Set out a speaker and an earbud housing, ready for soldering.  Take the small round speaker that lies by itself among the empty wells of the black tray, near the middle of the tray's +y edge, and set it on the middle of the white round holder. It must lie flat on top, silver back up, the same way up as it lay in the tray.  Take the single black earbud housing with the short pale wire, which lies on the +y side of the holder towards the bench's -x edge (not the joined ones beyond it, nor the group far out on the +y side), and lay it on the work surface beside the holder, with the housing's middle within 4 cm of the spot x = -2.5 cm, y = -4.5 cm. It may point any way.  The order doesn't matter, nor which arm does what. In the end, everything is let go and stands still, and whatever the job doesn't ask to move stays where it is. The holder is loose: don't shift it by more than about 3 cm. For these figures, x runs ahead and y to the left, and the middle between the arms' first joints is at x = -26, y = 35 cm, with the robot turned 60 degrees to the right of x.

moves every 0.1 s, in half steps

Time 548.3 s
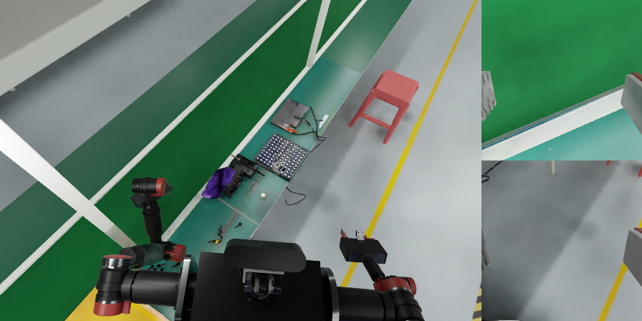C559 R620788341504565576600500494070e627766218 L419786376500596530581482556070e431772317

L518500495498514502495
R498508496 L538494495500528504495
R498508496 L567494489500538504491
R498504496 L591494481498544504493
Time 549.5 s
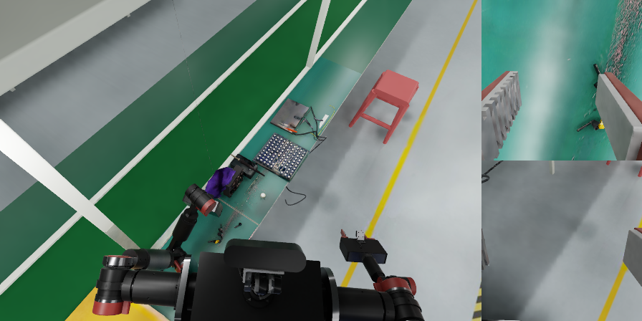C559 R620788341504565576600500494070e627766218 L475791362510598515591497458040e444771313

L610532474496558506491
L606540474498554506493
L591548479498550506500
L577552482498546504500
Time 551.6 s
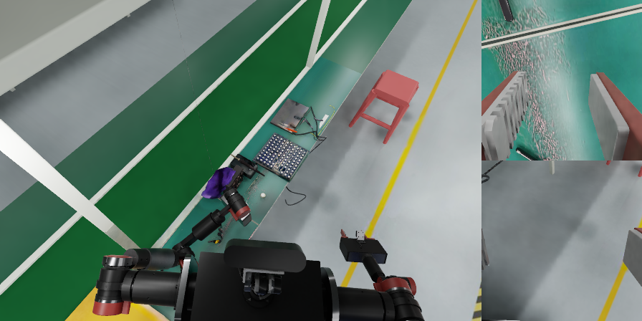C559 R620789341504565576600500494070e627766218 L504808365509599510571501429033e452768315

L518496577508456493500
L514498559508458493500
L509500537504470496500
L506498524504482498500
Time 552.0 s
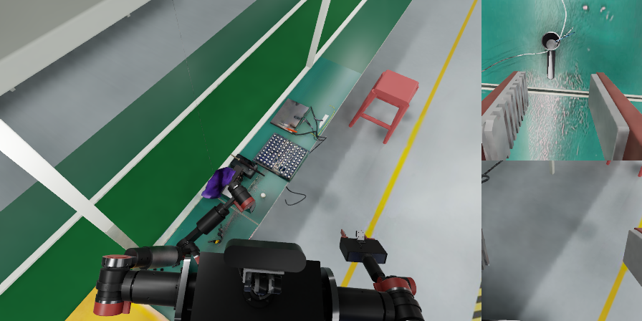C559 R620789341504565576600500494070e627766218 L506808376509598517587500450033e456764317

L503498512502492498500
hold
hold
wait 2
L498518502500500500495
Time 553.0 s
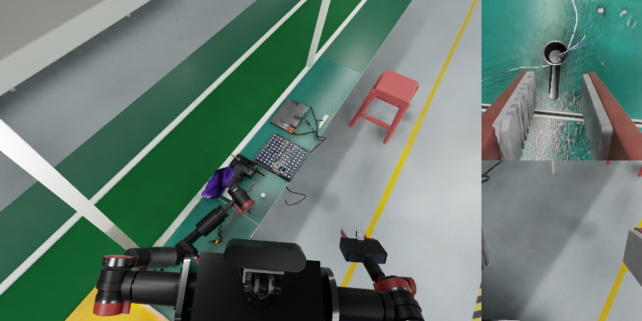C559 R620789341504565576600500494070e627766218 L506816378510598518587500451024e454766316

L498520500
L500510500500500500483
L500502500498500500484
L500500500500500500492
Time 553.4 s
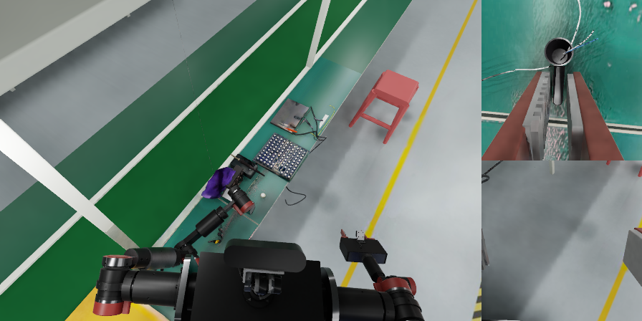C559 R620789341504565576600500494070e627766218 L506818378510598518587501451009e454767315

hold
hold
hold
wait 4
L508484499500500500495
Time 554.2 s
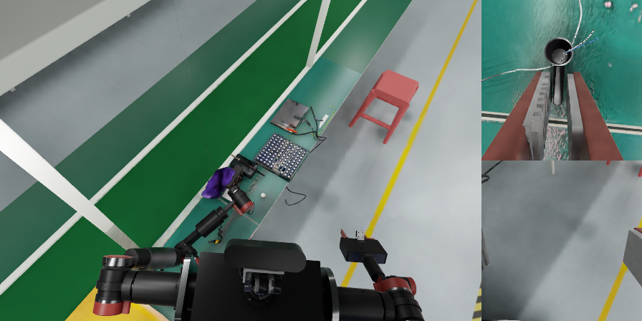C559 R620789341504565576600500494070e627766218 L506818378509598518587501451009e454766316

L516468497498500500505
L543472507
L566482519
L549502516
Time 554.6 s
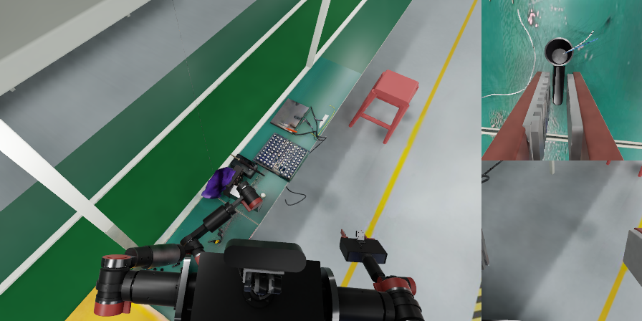C559 R620789341504565576600500494070e627766218 L515813380510598518587501450009e460761319

L527520510e499486518
L510526505e487496515
L502518504
L500508500
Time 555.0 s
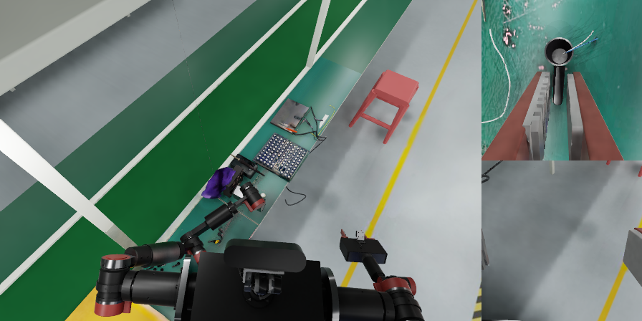C559 R620789341504565576600500494070e627766218 L518817381510598518587500451009e460759321

hold
hold
hold
R487500517500498500495 L500500500500500500514
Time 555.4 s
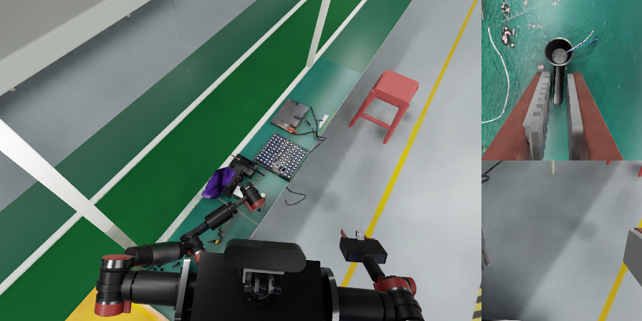C559 R619789341504565576600500495069e626768221 L518817381510598518587500451012e460759321

R474502534498494500495 L500500500500502500509
R455498564498492500492
R440498585498492500493
R429498600498492500491 L498478500
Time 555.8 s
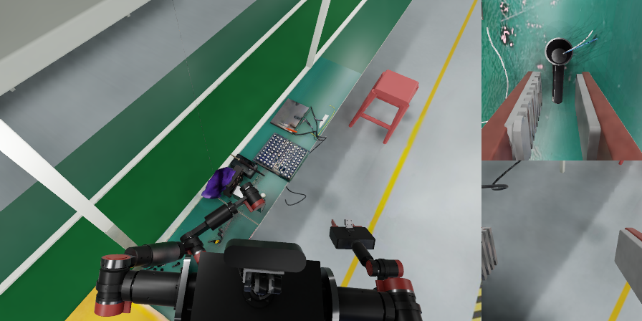C559 R609790355500567574600500500060e621778241 L517817381510598517587500450018e459759321

R423500604498490498493 L498456498e491492517
R422500606498488498491 L480430479e483504509
R423500604498488500493 L461410459
R423502604498488500491 L441428430
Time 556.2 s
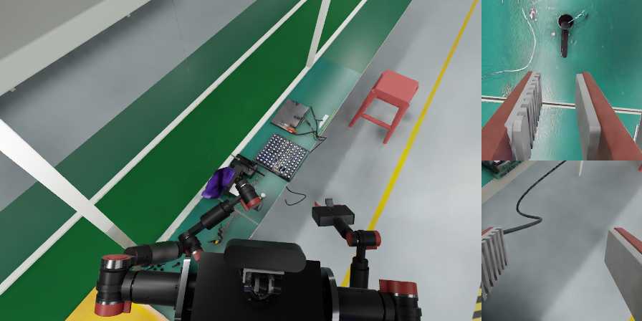C559 R593791376494569572600500508049e611782268 L512801374510598517587500450018e457761321

R423504602496488500493 L425452411
R423506604496488500491 L427474413
R423508604498488500494 L438486424
R423510602498488498491 L456494445
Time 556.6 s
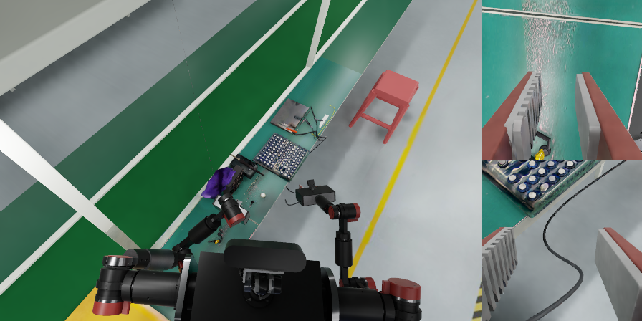C559 R577794398488571569599500517039e603778289 L498795358510598517587500450018e451769313

R423512600498488498493 L469498462
R423516600498490500493 L485500481
R423520602496490500495 L496502494
R431528593498490500500 Le511502487
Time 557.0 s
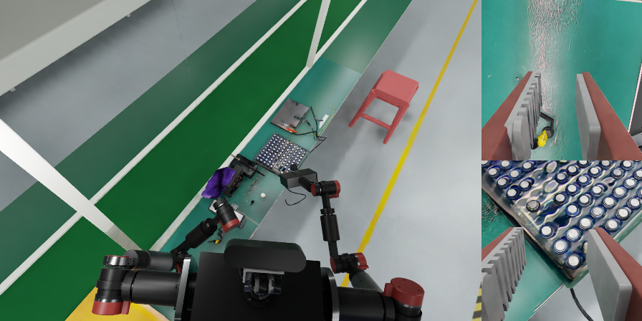C559 R561798419483573566597500524031e595769306 L495795354510598517587500450018e449771311

R436534585498492500500 Le515502485
R454538558498494500500
R471530538500494500500
R487528517
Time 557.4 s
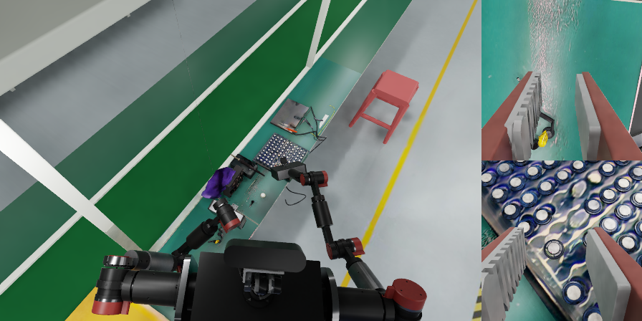C559 R553807430480574564596501529031e592762315 L495795354510598518587500450018e451771309

R494522506
R498510502
Le509500491
Le507500491
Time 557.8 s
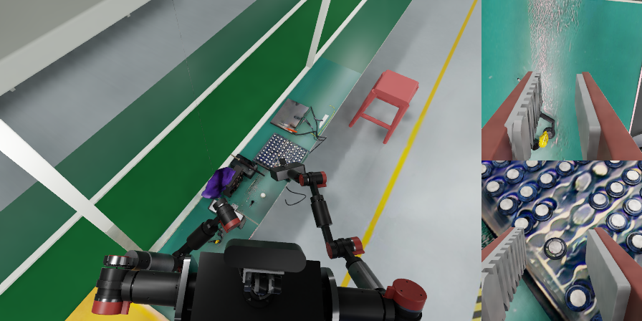C559 R552809430480574564596501529031e592761316 L495795354510598518586500450018e451771309

hold
hold
hold
R495510508
R491520517
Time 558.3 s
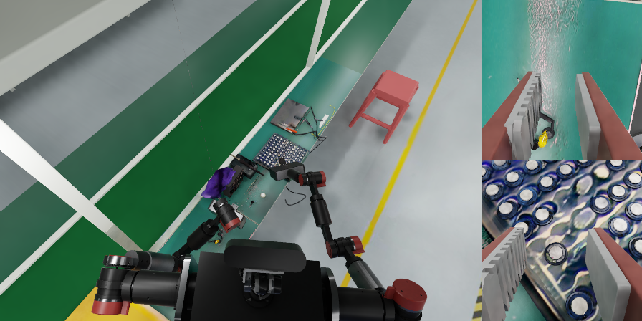C559 R552810432480574564596501529031e591761316 L496795354510598518587500450018e451771308

R493524515
R497522508500498498500
R498518502
R498514500
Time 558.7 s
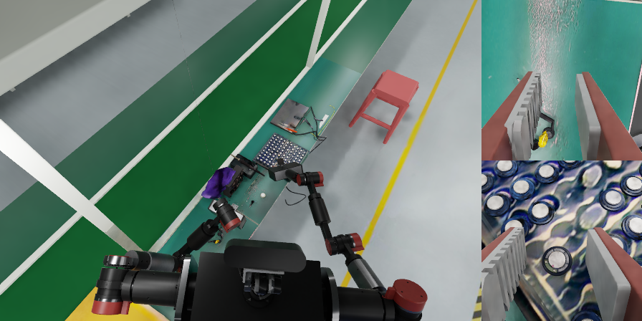C559 R551814433480574564596500530031e591759318 L496795354510598518586500450018e452771308

R500506500500500500479
R500500500500500500479
R500500500500500500487
R500502500500500500495
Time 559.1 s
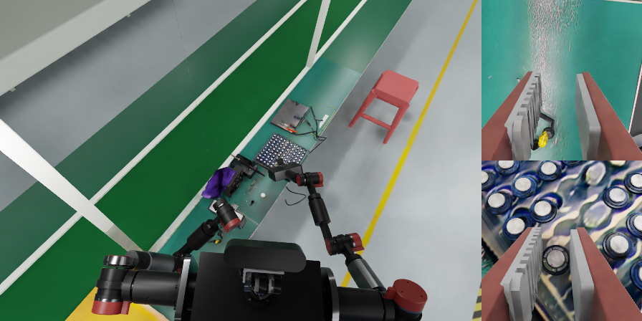C559 R551814433480574564596500530014e591759318 L496795354510598518586500450018e452771308

hold
hold
R500500500500500500505
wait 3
R498478494500494500500
R497458490500490500500
R484468449500478502500
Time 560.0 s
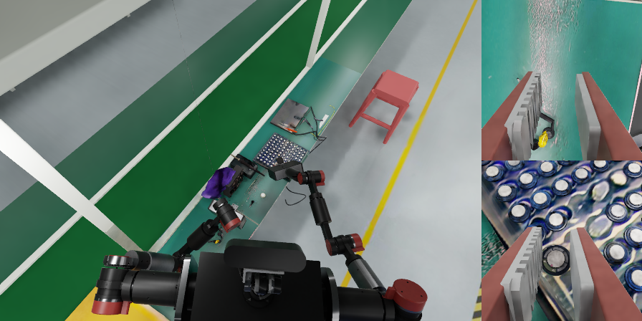C559 R549809430475574563593500537014e592761316 L496795354510598518586500450018e452771308

R473484408498466500500
R472506390498460500500
R470510392500456502500
R477514411498458502500
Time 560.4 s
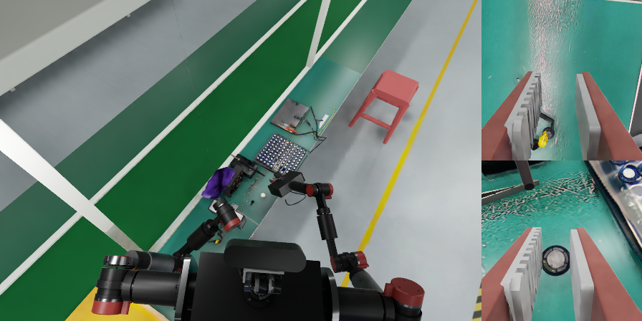C559 R543809409457574552578500563014e597770305 L496795354510598518586500450018e452771308

R483510435498460502500
R491506459498472500500
R494504472500482500500
R495502488500492500500
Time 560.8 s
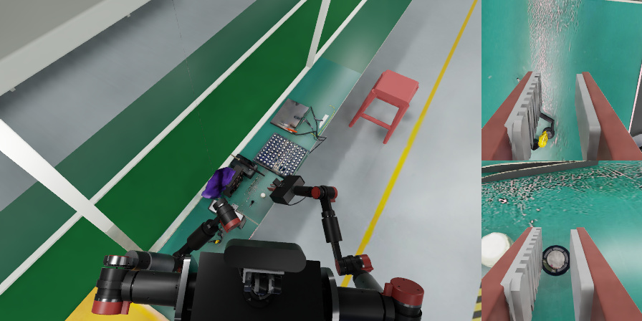C559 R541810401448574543564500577014e601772303 L496795354510598518586500450018e452771308

R500500498
R500500500
hold
hold
R483500489
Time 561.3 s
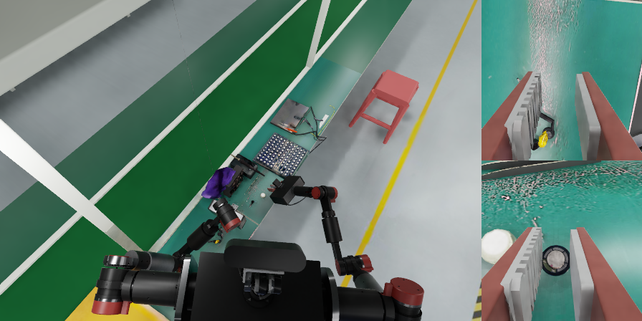C559 R541810400449574543564500577014e600772303 L496795354510598518586500450018e452771308

R466500478
R460504475
R460508475
R473514484502498502500
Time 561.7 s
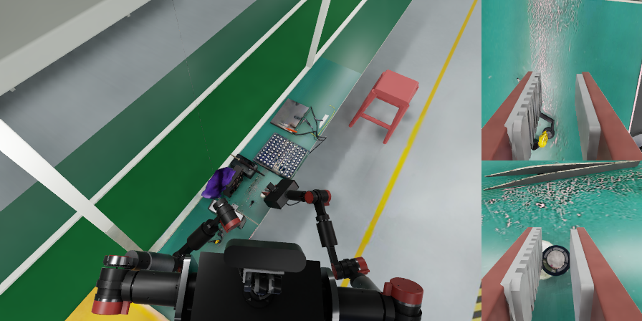C559 R533811396448574543564500577014e597773300 L496795354510598518586500450018e452771308

R483516491
R494514494
R498512498
R500506500
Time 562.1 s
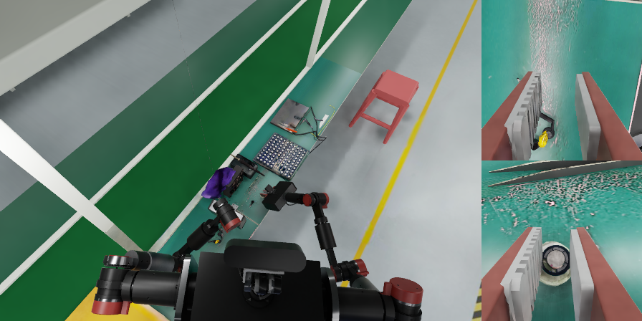C559 R532814395448573543564500577014e596774298 L496795354510598518586500450018e452771308

hold
hold
hold
R498500500500500500514
R498500500500500500510
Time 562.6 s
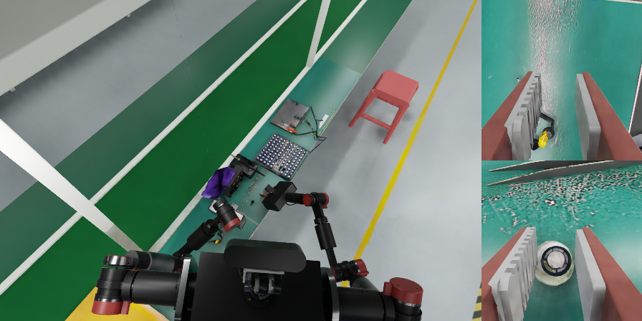C559 R532814395448573543564500577022e596774298 L496795354510598518586500450018e452771308

hold
hold
hold
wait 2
R508478493
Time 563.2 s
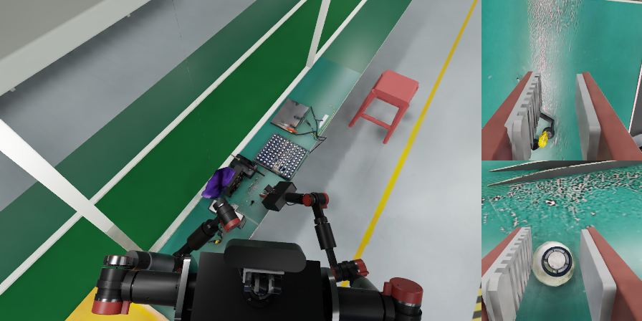C559 R532813395448573543564500577024e597774298 L496795354510598518586500450018e452771308

R515456487
R534442473
R551438458
R545456465
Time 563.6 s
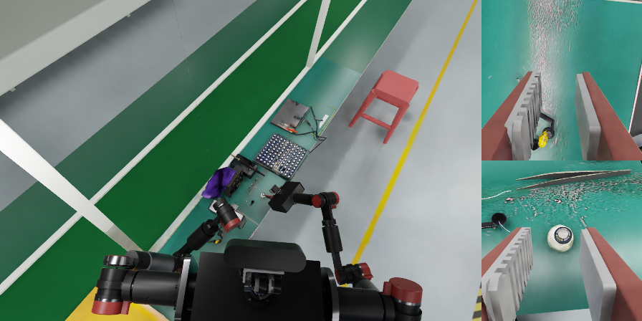C559 R538801388447573543563500577024e600776296 L496795354510598518586500450018e452771308

R534474475
R517488487
R504498496
hold
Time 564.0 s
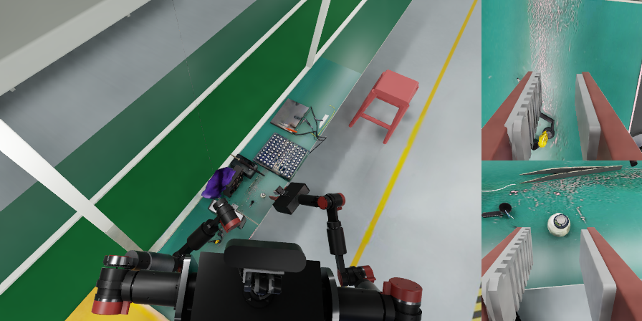C559 R542799386447573543563500577024e603776295 L496795354510598518586500450018e452771308

hold
hold
hold
hold
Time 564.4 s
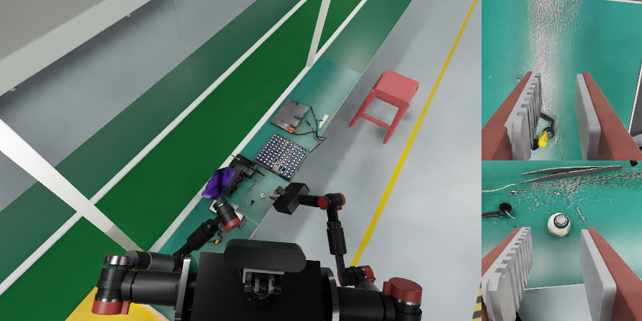C559 R542799386447573543563500577024e603776295 L496795354510598518586500450018e452771308

hold
hold
hold
hold
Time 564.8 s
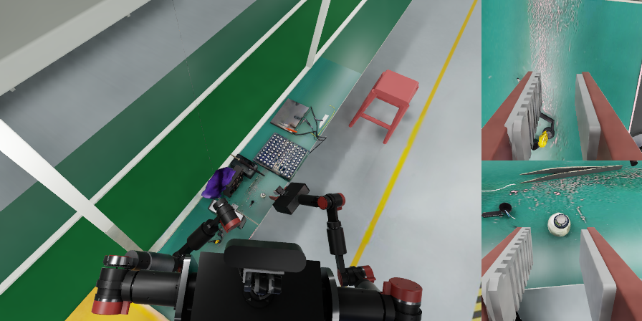C559 R542799386447573543563500577024e603776295 L496795354510598518586500450018e452771308

hold
hold
hold
hold
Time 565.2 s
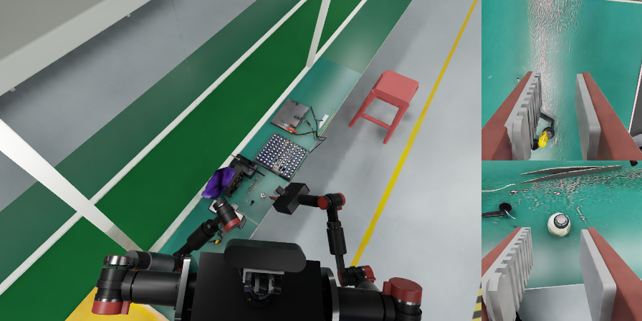C559 R542799386447573543563500577024e603776295 L496795354510598518586500450018e452771308

done
